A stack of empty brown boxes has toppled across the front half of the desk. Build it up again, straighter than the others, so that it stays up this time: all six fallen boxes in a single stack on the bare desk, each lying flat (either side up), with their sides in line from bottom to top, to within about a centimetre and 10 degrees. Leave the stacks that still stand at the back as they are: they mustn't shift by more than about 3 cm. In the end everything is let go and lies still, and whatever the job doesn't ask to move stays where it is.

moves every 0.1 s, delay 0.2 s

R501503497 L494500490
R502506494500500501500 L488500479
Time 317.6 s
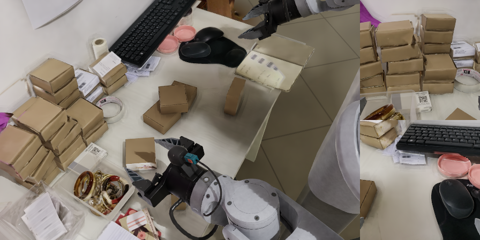C552 R543644449423561520525500597082e665576425 L483643345426530561564500577083e582611248

R504510489501501502500 L484501472
R506513486501501502500 L483502471
R507516482500500503500 L483502471
R507517482500501503500 L484501472
R508520481500501503500 L485501474
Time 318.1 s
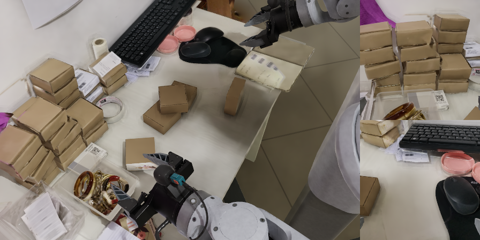C552 R544648445421557522526499596082e665576425 L477643335427529562564499577083e582607245

R508520480501501503500 L486501476
R508520480501501503500 L487501477
R507519479501501504500 L488501479
R507519480501501505500 L489501480
R506519480501501505500 L489501482
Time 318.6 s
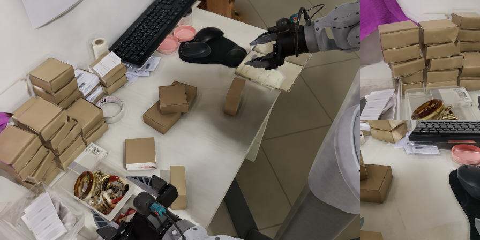C552 R548657435418551525529499596082e664577426 L470643323427529561564499577083e581604242

R506517482502501505500 L490501483
R505516483502502505500 L491501485
R505515484501503505500 L492501487
R504514485501503506500 L493500488
R503513487501503506500 L494500490
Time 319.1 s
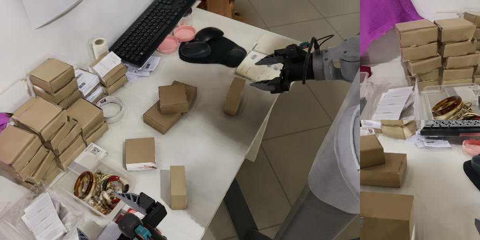C552 R552666425414543528530499595082e664586423 L465643315427530561564500577083e580603241

R503513488501503505500 L495500491
R502511488501502505500 L496500493
R501510490501502504500 L497500495
R500507494501502502500 L499501497
R500505496501501503500 L499500499
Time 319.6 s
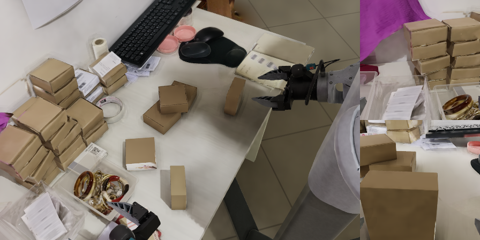C552 R554672418411534532533499594082e666596412 L463643311427530561564500577083e579602240

R500505495501501503500
R501506495500501502500
R500504496500501502500
R500504496501501502500
R499504496
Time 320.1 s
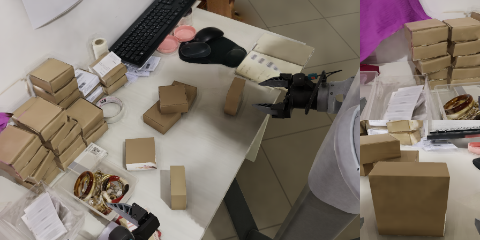C552 R554674415411529534535500594082e666601407 L463643311427530561564500577083e579602240

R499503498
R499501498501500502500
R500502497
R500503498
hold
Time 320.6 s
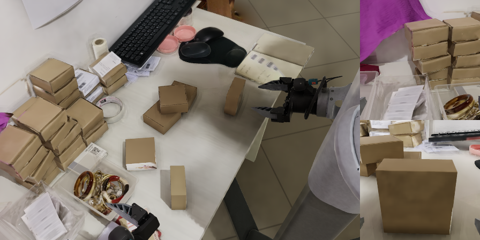C552 R554676413410526534536499593082e666603404 L463643311427530561564500577083e579602240

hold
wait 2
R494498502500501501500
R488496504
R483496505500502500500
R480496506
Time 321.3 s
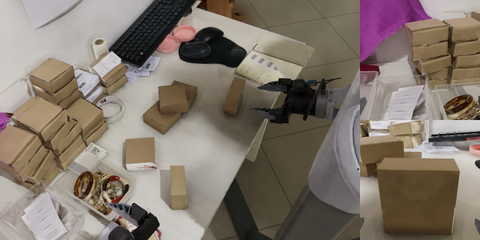C552 R553676414410526535536499593082e665605403 L463643311427530561564500577083e578602240

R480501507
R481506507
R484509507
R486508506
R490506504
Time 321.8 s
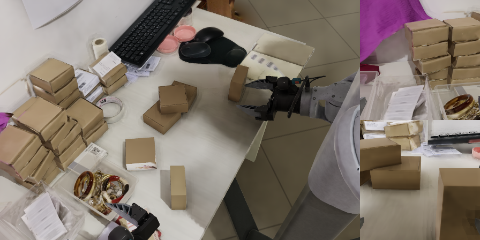C552 R544677416411526536538499593082e661610402 L463643311427530561564500577083e578602240

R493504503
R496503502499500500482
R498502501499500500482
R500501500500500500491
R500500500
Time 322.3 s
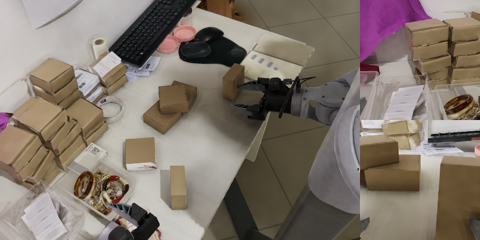C552 R540679418410526536538500593069e658613402 L463643311427530561564500577083e578602240

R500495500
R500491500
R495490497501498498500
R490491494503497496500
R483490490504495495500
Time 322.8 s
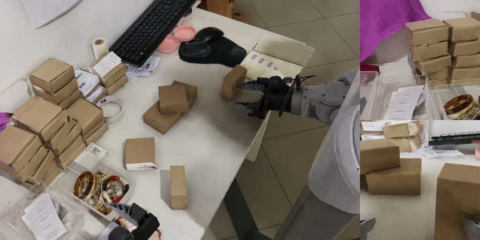C552 R539677418410526536537500593065e658613402 L463643311427530561564500577083e578602240

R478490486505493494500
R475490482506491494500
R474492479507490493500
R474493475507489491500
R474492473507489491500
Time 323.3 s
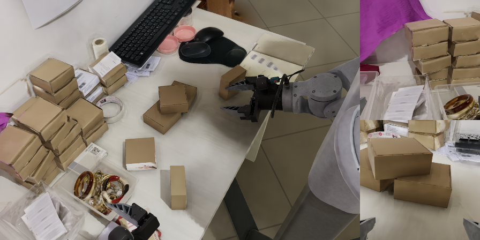C552 R530675410410535528525487596065e656615405 L463643311427530561564500577083e578602240

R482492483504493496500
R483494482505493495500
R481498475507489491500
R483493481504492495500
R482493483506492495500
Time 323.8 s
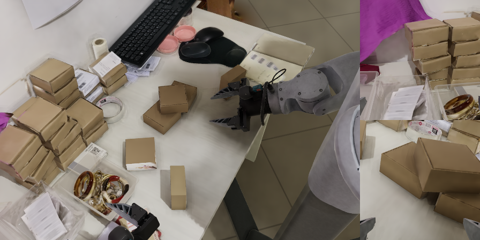C552 R521674399413546517505473596065e649619407 L463643311427530561564500577083e578602240

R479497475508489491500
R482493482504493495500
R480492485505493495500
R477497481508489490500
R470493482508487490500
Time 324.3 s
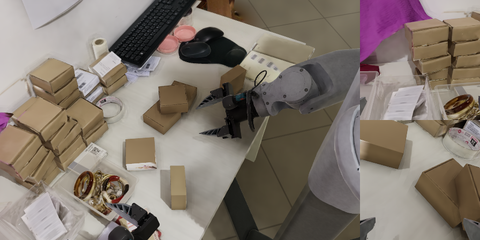C552 R513673389418557510486464592065e638625409 L463643311427530561564500577083e578602240

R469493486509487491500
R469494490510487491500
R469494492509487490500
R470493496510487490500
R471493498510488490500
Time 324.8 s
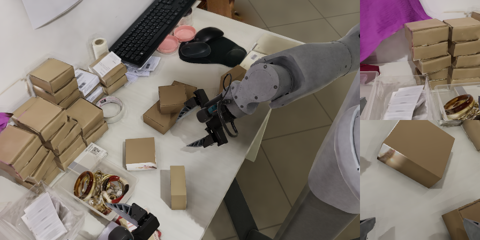C552 R502674379431572501457458580065e616630415 L463643311427530561564500577083e578602240

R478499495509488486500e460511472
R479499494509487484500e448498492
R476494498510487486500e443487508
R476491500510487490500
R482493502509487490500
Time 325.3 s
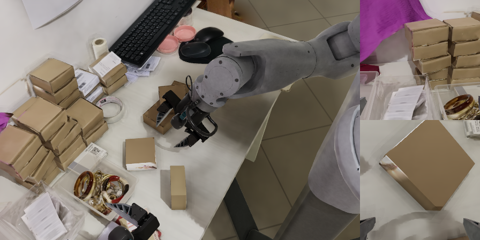C552 R492673378448585500431458559065e595631411 L463643311427530561564500577083e578602240

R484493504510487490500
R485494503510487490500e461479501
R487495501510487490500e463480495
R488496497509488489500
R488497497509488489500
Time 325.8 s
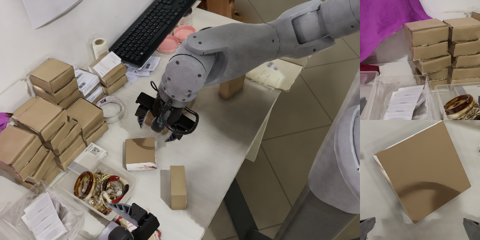C552 R485672378467594505412467533065e573620415 L463643311427530561564500577083e578602240

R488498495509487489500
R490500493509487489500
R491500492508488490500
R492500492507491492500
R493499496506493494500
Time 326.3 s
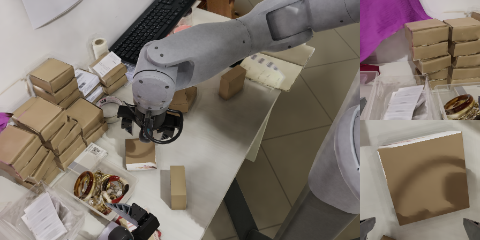C552 R481673376485598514402484507065e557610408 L463643311427530561564500577083e578602240

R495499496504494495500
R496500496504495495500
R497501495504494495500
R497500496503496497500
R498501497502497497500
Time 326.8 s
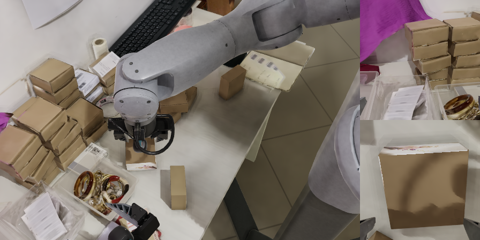C552 R479674373494597522400495494065e548602401 L463643311427530561564500577083e578602240

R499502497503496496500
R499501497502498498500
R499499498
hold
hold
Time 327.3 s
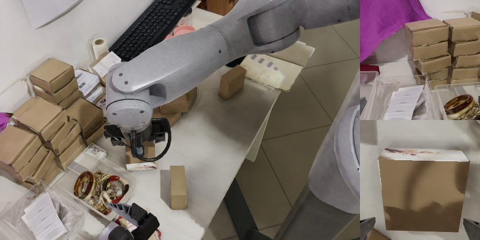C552 R478674372497597526401500488065e545600396 L463643311427530561564500577083e578602240

hold
R505498511499500500518
R511496522498500500518
R513494535499500500509
R514493538499500500500
R513493537498501500500
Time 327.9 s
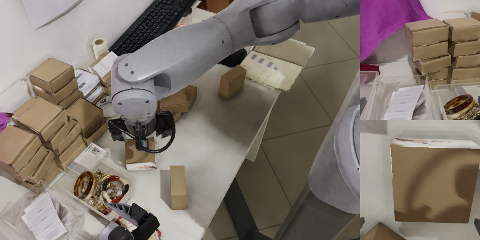C552 R481673377497597523401500488081e547599403 L463643311427530561564500577083e578602240

R513494534498501500500
R513493531497500499500
R513493530497500499500
R511494529497501500500
R511495527497501500500
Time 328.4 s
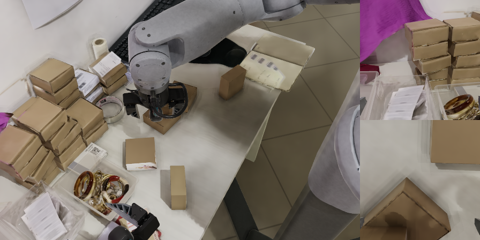C552 R488670392498598519401500487082e554597420 L463643311427530561564500577083e578602240

R510496524497500500500
R510497522496500500500
R510498521496500500500
R509499520496501499500
R508500517496501499500
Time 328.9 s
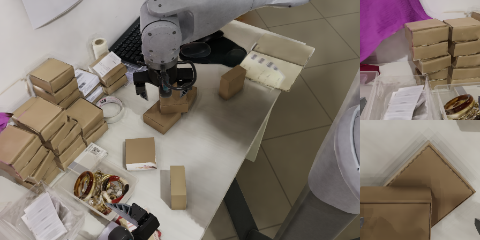C552 R492667404498599513401500487082e562596430 L463643311427530561564500577083e578602240

R507500516497500500500
R505501510
R504500507498500500500
R504500506497500500500
R503500507
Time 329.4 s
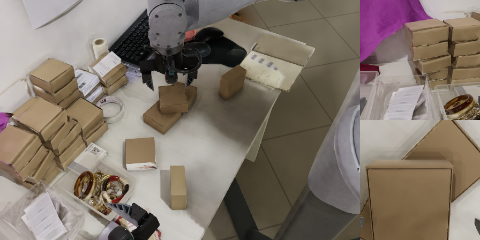C552 R495667411499600508401500487082e568596435 L463643311427530561564500577083e578602240

R503500506498500500500
R503500505497500500500
R503500505
R503500505498500499500
R503500504497500499500
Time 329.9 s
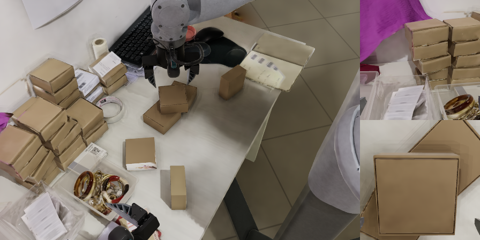C552 R497666414499600504401500488082e570596436 L463643311427530561564500577083e578602240

R502500505
R502501504498500500500
R502501502
R501501502
hold
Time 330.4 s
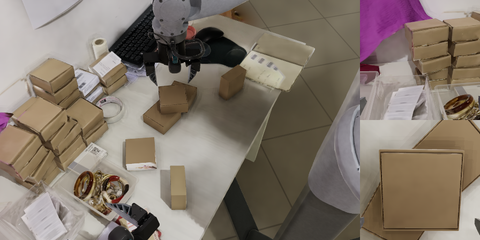C552 R497666416500600500401500487082e571596437 L463643311427530561564500577083e578602240

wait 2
R500505496
R500508493
R500512491
R500515491
R501518494
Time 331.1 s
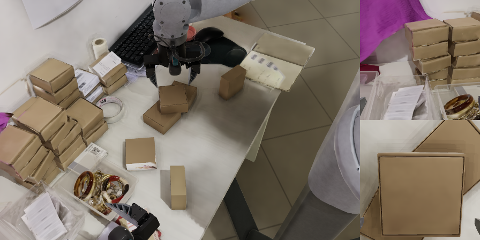C552 R497668414499600500401499487082e571597437 L463643311427530561564500577083e578602240

R501518497
R501517499
R501515499
R501511499
R501508500
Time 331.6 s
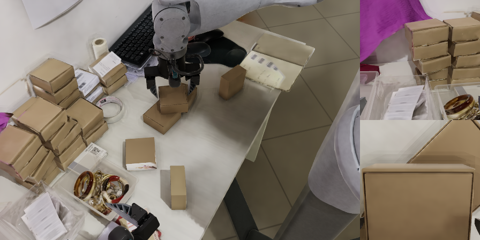C552 R497676412499600500401499488082e571600435 L463643311427530561564500577083e578602240

R500504500500499500482
R500502500500499500482e501507496
R500501499501500500491e501507496
R501501497500500499492
R501496498500500499492
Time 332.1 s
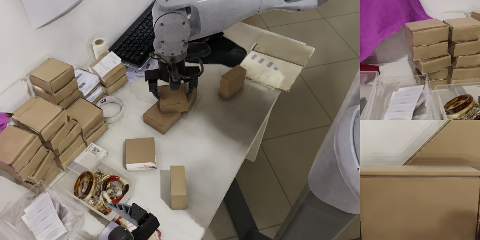C552 R497678413499600500401499487072e571602433 L463643311427530561564500577083e578602240

R501492499500500500492
R495490492
R491490486
R486492476
R484494472
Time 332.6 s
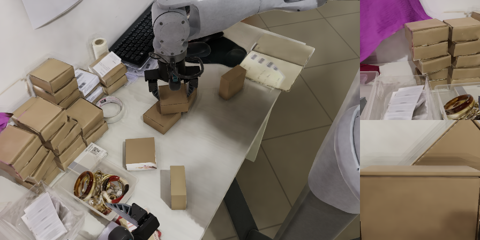C552 R497676410500600500401500487072e570602432 L463643311427530561564500577083e578602240

R483496469
R483497470
R485498472
R486499474
R488499476
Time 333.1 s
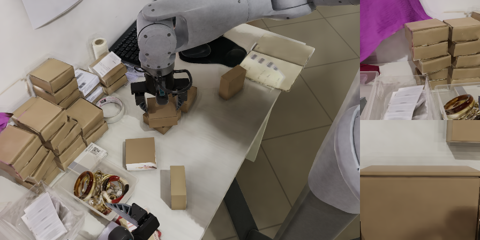C552 R490674397500600500401500487072e562602425 L463643311427530561564500577083e578602240

R488498478500501500490
R489498480
R489498481
R490499483
R491499484
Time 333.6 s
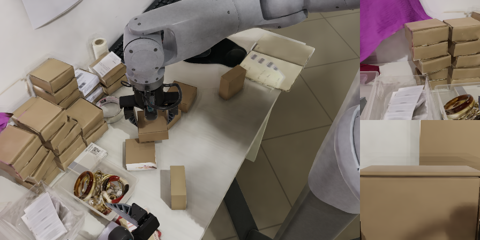C552 R484674386500600499401500488072e555602416 L463643311427530561564500577083e578602240

R492499485
R492498486
R492498488
R493498489
R496499493
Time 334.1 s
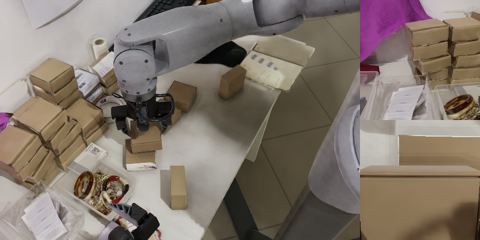C552 R481674378500600499401500488072e551601410 L463643311427530561564500577083e578602240

R496499494
R496499495
R496498495
R496499495e499503491
R496499495e499503491
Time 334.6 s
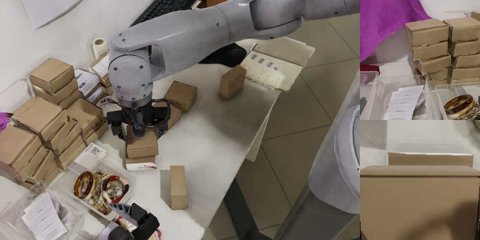C552 R479674375500600499401500488072e549600406 L463643311427530561564500577083e578602240

R499500493
R499500495500501500490
R499500496
R499500497
hold
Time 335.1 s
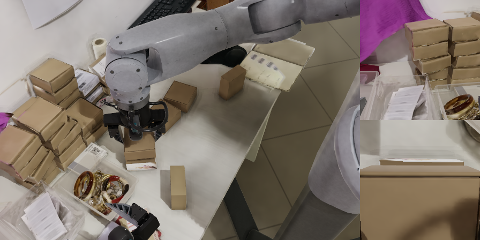C552 R478674373500600500401500489072e548601404 L463643311427530561564500577083e578602240

hold
hold
R500504500
R500508500
R501509501
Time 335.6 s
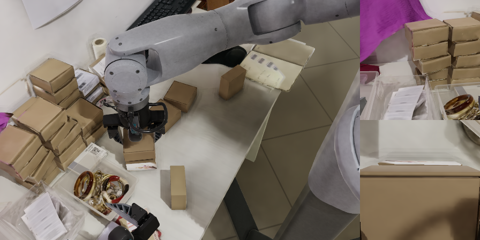C552 R477674372499600500401499489072e548601403 L463643311427530561564500577083e578602240

R501508500
R501505500500500499514
R500502500500500499511
R500500500500499500508
hold
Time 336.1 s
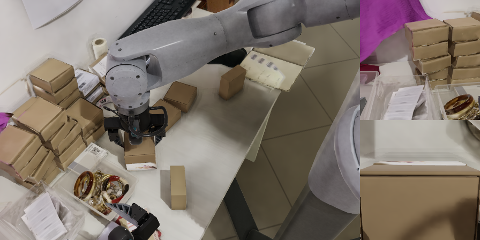C552 R477678373500600500401500490078e548602402 L463643311427530561564500577083e578602240

R500494500
R500490500
R499484500
R499481501
R503481510500501500500
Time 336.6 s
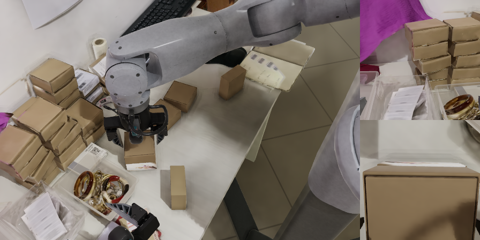C552 R478675372500600500401500489082e548601403 L463643311427530561564500577083e578602240

R507483518500502500500
R511486527500503500500
R514489531500504501500
R516493535501505501500
R517495537501505500500
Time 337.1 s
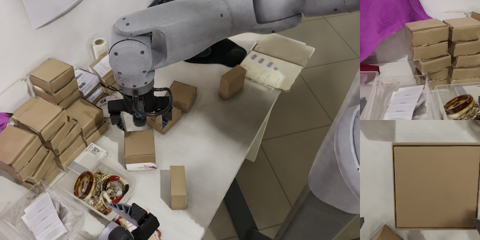C552 R481667379500600499400500492082e551600411 L463643311427530561564500577083e578602240

R511497524501503500500
R510499524501504500500
R514501527500505500500
R517503533500507499500
R517505531500507499500
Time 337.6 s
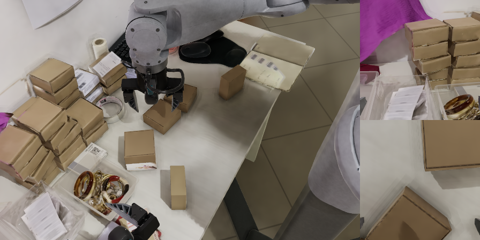C552 R487666393499600500400499499082e558599424 L463643311427530561564500577083e578602240

R516505528500507500500
R515506527500508500500e518496518
R514507525500508500500e516495516
R512506526501508500500
R511506522500507500500
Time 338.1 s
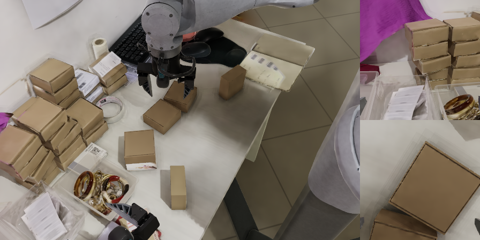C552 R495668406500600499401500512082e567599433 L463643311427530561564500577083e578602240

R511507520500507500500
R511506518500508500500
R510506517500507499500
R509505515500506499500
R507505513500506500500
